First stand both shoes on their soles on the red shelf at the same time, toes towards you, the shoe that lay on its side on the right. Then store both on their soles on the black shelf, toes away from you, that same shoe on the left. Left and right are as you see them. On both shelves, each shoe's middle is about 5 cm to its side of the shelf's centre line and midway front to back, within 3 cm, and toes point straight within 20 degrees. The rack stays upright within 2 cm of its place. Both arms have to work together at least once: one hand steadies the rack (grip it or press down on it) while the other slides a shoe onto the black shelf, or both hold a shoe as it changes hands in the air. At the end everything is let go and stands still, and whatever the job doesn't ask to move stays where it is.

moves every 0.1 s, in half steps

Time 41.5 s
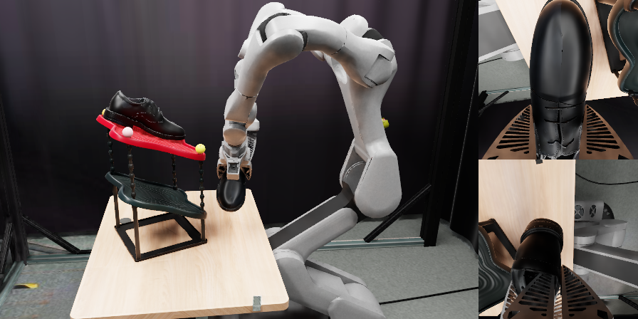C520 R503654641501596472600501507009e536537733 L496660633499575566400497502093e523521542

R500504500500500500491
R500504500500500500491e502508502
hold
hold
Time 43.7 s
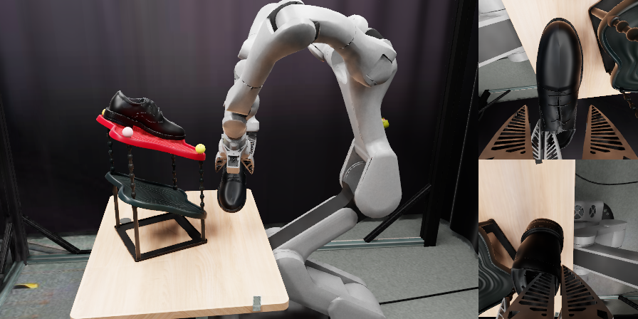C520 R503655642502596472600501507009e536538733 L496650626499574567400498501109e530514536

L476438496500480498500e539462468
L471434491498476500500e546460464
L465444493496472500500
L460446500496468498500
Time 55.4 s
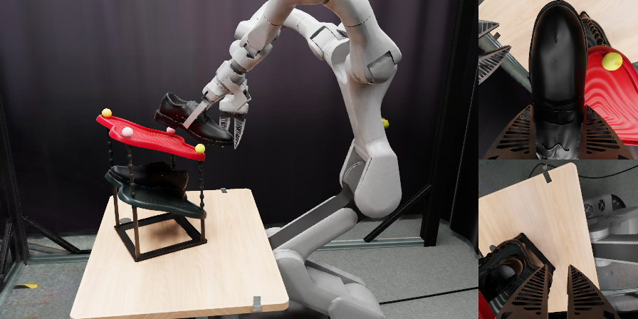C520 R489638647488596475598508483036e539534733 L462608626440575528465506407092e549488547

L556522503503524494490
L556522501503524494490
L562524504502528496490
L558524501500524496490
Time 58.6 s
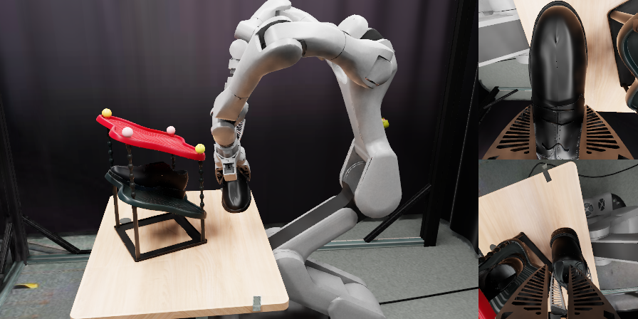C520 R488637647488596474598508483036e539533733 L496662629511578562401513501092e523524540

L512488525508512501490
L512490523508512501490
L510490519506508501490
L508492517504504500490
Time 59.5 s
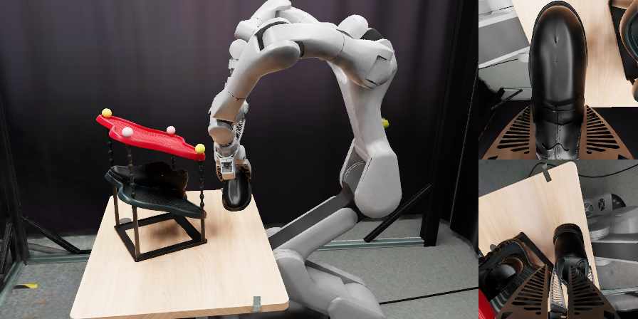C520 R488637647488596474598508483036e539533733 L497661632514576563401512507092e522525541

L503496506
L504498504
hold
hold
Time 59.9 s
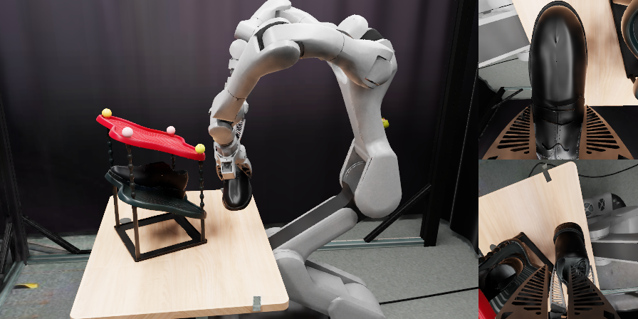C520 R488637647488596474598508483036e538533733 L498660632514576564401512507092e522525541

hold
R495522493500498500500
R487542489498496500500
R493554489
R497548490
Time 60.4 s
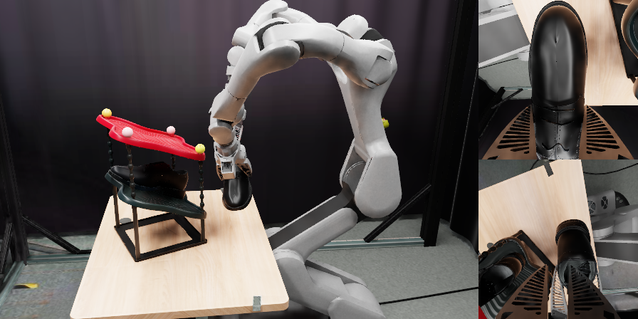C520 R486644644488595473598508484036e536535732 L498660632514576564401512507092e522525541

R501540492
R502524496
R502520496
R500522496
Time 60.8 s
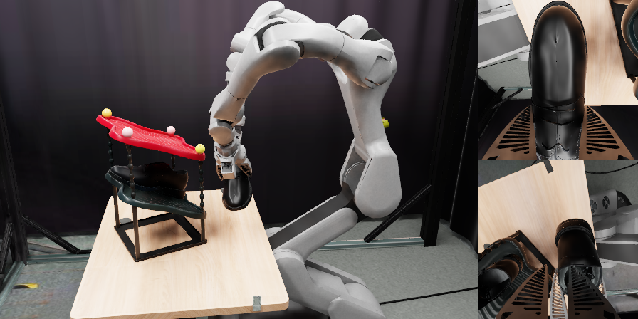C520 R486648643488596473598508484036e534537731 L498660632514576564401512507092e522525541

R502522496
R502518496
R502516496
R502516496
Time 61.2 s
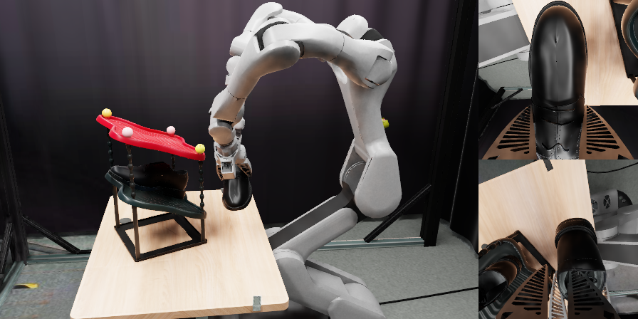C520 R485651643488596473598508484036e533537730 L498660632514576564401512507092e522525541

R502516496
R502514496
R502508498500500498463
R502504498500500498463
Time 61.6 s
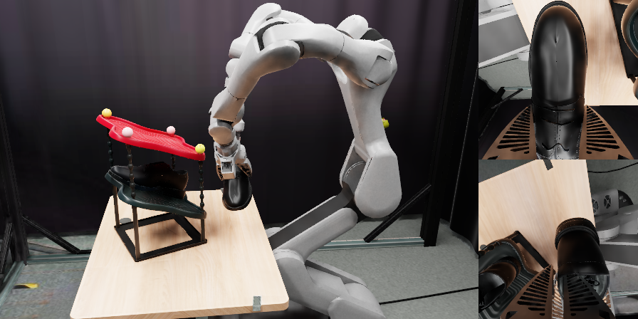C520 R485653643488596473598508484017e532538730 L498660632514576564401512507092e522525541

R504504498500500500482
R502502498500500500491
R502502498500500500491
R502502498500498500491
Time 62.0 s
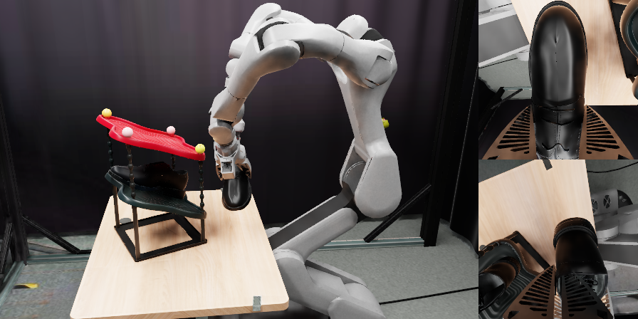C520 R485653642488596473598508484009e532538729 L497660632513576564401512507092e522525541

hold
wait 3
L500500500500500500521
L500500500500500500521
L500500500500500500520
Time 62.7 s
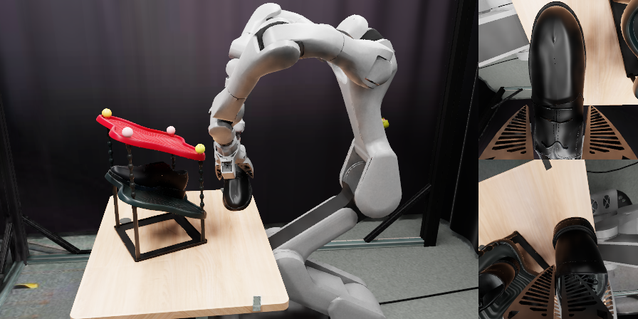C520 R486653642488596473598507484009e532538729 L498660633514576564401512507106e522525541

L498500498500500500505
hold
hold
hold
L494478479
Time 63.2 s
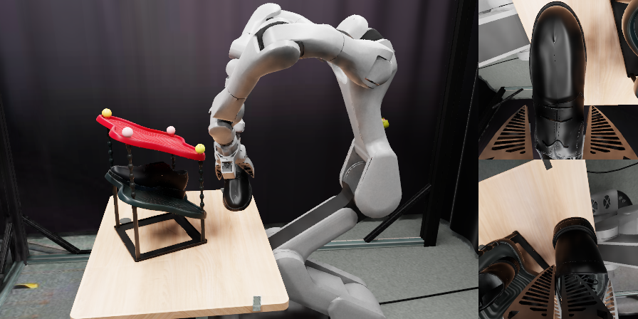C520 R486653642488596473599508485008e531538729 L498659632514576564401512507110e522525541

L492456461
L491462469
L493466467
L500462456
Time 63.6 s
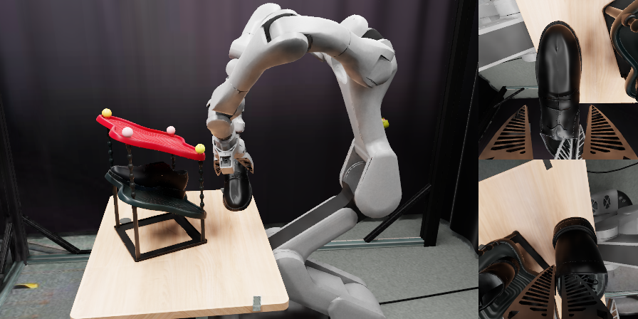C520 R486653642488596473599508485008e532539730 L497652625514576564401513507110e526520536

R492500517500516500492 L503458450
R487502535500532502492 L505460452
R484502547500540502492 L506468456
R484500547500540502492 L506472460
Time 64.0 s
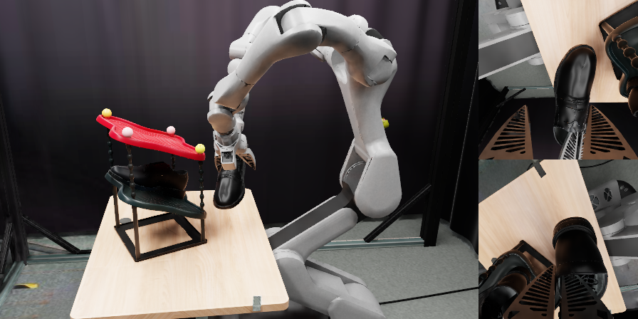C520 R483653647482595475594509468008e534541732 L498646617514576564401512507110e532515530

R482500540498538502492 L507476465
R479500532496538504492 L507480467e528496462
R475502512493538505492 L507484471e525500464
R471504491489538507492 L505490470
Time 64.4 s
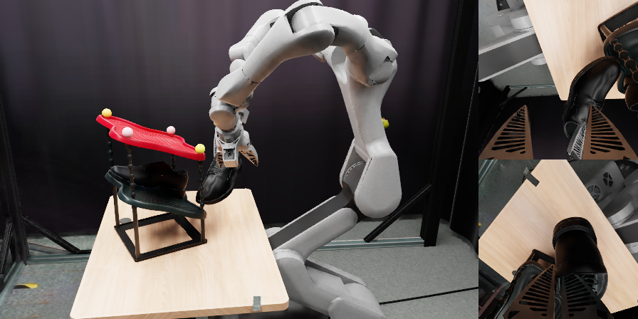C520 R477653653471593478580511441008e538545735 L500641611514574565401511508110e537513524

R475508469485534509492 L503498468
R480510456483532508492 L503500472
R477506446481528510492 L502504478
R469504441481522510492 L504506482e510508481
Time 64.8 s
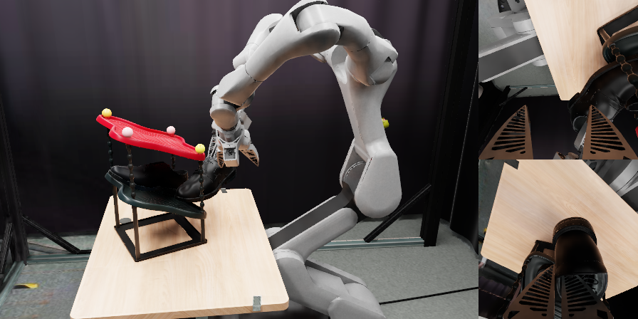C520 R470653644458587474565508424008e538549735 L500639608514574565401511508110e539513521

R478502454487514507492 L503508486e508510481
R476502458487514509492 L503510486
R465500450485516513492e481530488 L503512486
R464500454485514511492 L503510488
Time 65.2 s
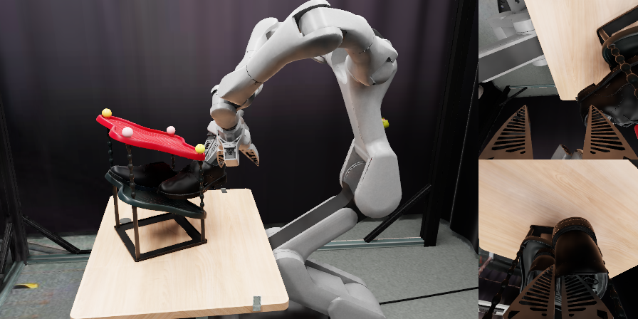C520 R463652634449580470556505417008e534553733 L501639608513574565401511508110e540514519

R468506457485514511492 L503510488
R458500452482516516492 L503510488
R468498461487512513492 L501508492
R469506463487512513492 L500504496
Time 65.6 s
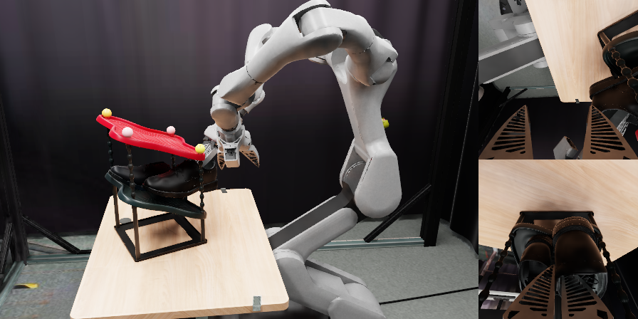C520 R455651625438571467547500412008e530559729 L501640607514575564401512508110e540514519

R452506455482514520492
R469510469487510515492e486548483 Le503508490
R474530477489510509492e490554481 Le503508490
R456540480487512513492
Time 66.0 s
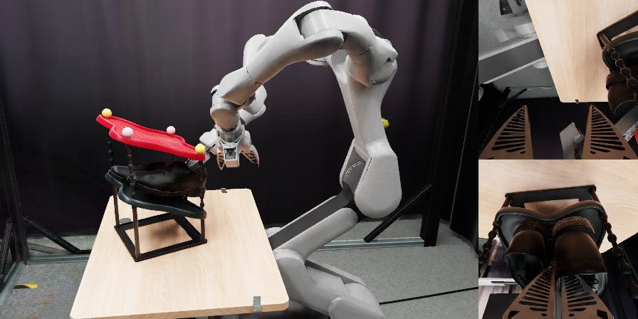C520 R446652618427559465541496409008e526568725 L501640607514575564401512507110e540514518

R460544482489510511492
R483542490495506506492
R492532497
R498518502500502500518
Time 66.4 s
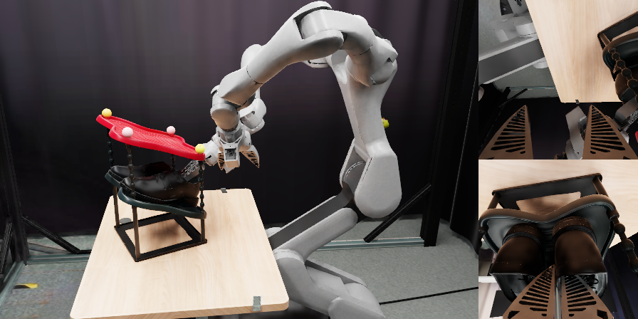C520 R443659616424555466537494407009e524575721 L501640607514575564401512507110e540514518

R498506502500500500518
R498502502500500500515
R498502504
R497504506
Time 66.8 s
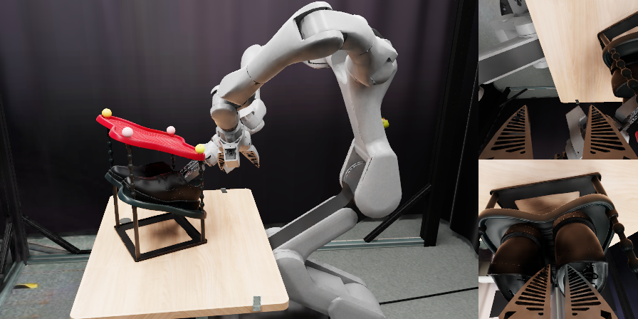C520 R443659616424555465538494408024e524575721 L501640606514576564401512507110e541515518

R497504506
R498504504
R523486514502500496500
R546470522503500492500
R538472518503500494500
R538470522505496494513
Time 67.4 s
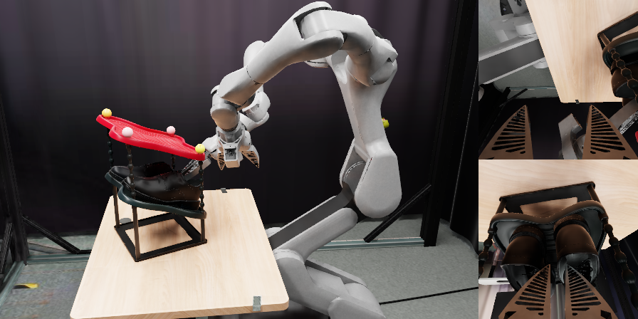C520 R449654619426558466537494407027e528572725 L501640606514576564401512507110e541515518

R551470529509492493513
R544468526507492495508
R540480528509486495500e550480541
R541492532513480495500
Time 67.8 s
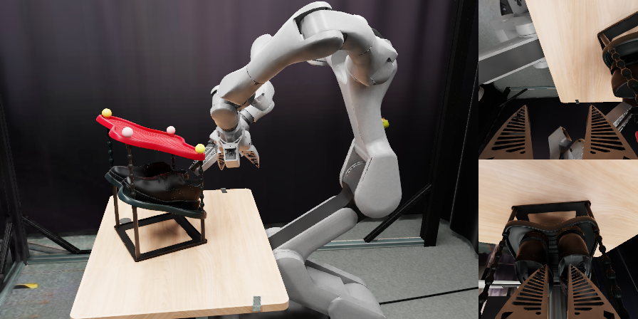C520 R458651624431563464543496410036e534567732 L501640606514576564401512507110e541515518

R535494533512480497500
R518492522508488499500
R512496517506490501500
R519502514506488499500
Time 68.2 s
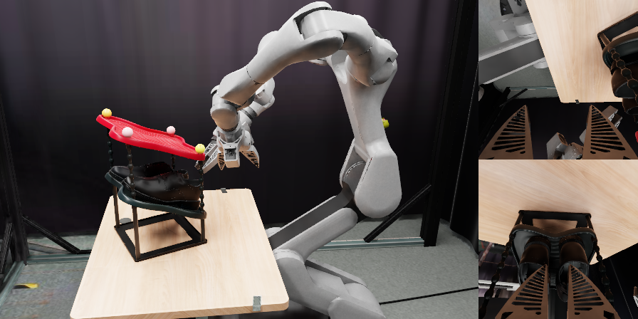C520 R463651629436566461553501415036e543565738 L501640606514576564401512507110e541515518

R517502516508488499500
R513498513506490501500
R511500509504492500500
R511500509504494498500e508484505
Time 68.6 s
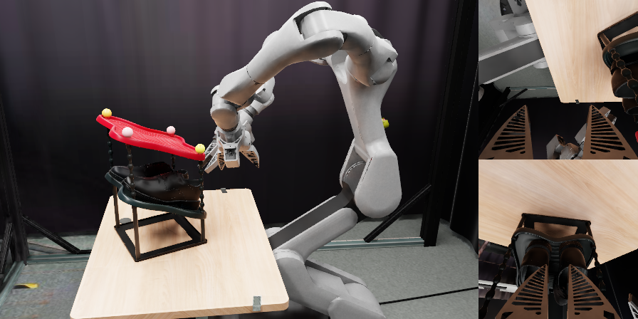C520 R466652631439569460558504419036e548564740 L501640606514576564401512507110e541515518

R511500507504494498500e506480505
R502490504504492502500
R505496507504492500500
R503500506
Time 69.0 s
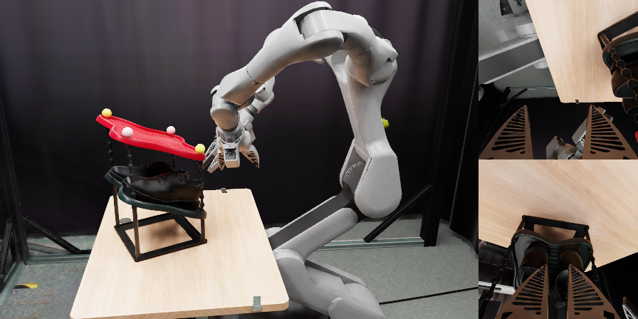C520 R468652632442570458562505422036e549562740 L501640606514576564401512507110e541515518

hold
hold
hold
hold
hold
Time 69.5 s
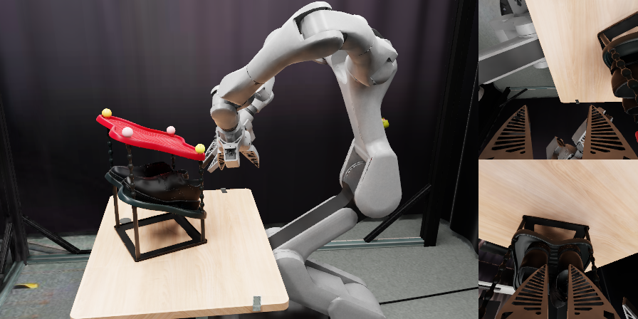C520 R468652632442570458562505422036e549562740 L501640606514576564401512507110e541515518

hold
hold
hold
hold
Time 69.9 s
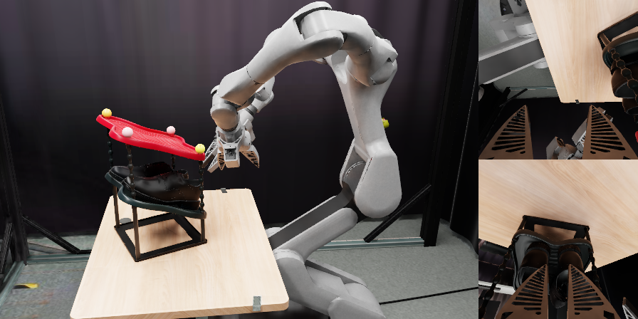C520 R468652632442570458562506422036e549562740 L501640606514576564401512507110e541515518

hold
hold
hold
hold
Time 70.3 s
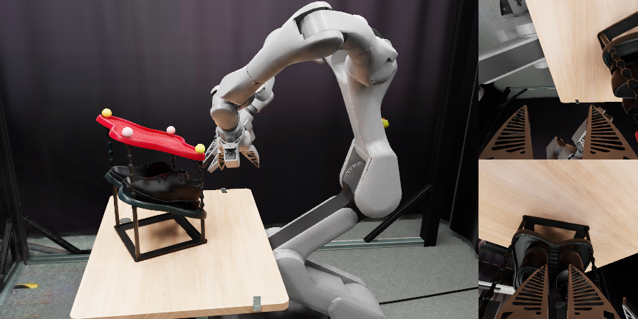C520 R468652632442570458562506422036e549562740 L501640606514576564401512507110e541515518

done
